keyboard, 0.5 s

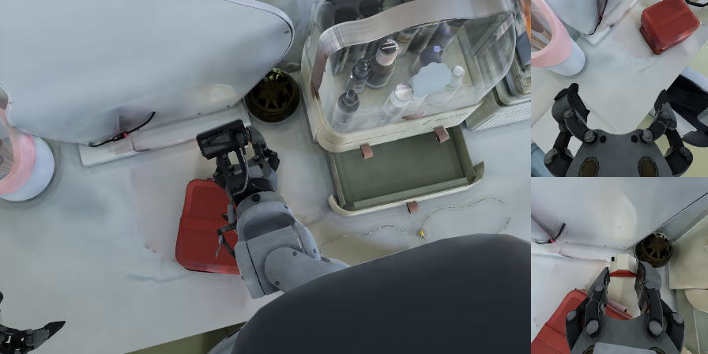R -45 929 244, -26 53 81, 94 -7 35, 44. L -340 868 2, 42 64 64, 83 0 -55, 119. Camera 1022, 0 98 20, 100 0 0

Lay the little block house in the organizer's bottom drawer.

R> d99 r20 s54 k7 q18 l19 x44
